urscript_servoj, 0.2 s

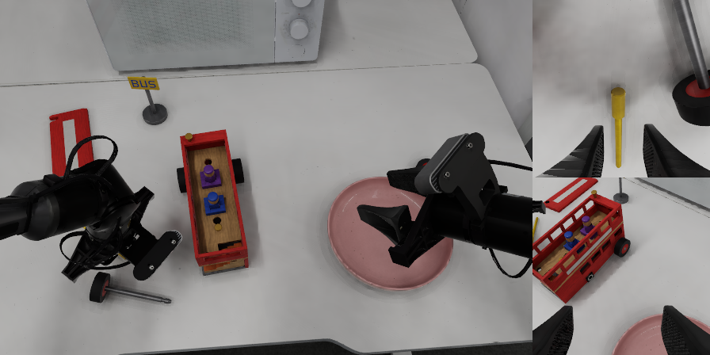R joints -20 59 -32 64 57 -95, 256 -217 228, 57 60 -56, 70 -72 -6, 61. L joints -39 110 -60 23 49 76, 295 167 54, 18 24 -95, -79 62 1, 26. Camera 0 -54 693, 53 -4 -85, -7 -100 0
servoj([-0.3426, 1.0324, -0.5573, 1.1256, 0.9975, -1.6531]) # right
rq_move(99) # right
servoj([-0.6786, 1.9181, -1.0471, 0.4049, 0.8613, 1.3258]) # left
rq_move(188) # left

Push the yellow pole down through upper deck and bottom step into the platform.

rq_move(101) # right
servoj([-0.6862, 1.9385, -1.0319, 0.4369, 0.8235, 1.2958]) # left
